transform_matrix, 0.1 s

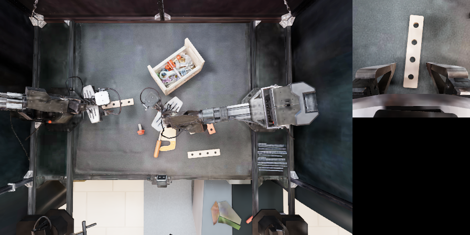R -6 -2 35, 23 27 -93, -76 65 0, 29. L 26 247 17, 11 -42 -90, -97 -25 0, 58. Camera -65 -60 817, 4 0 -100, 0 -100 0
right matrix: -0.612 -0.756 0.232 -0.006 -0.705 0.654 0.273 -0.002 -0.358 0.003 -0.934 0.035; gripper: 0.029
left matrix: 0.223 -0.969 0.112 0.026 -0.875 -0.249 -0.416 0.247 0.431 -0.005 -0.902 0.017; gripper: 0.058

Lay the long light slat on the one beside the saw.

right matrix: -0.667 -0.701 0.254 -0.014 -0.647 0.713 0.270 -0.035 -0.370 0.016 -0.929 0.065; gripper: 0.014
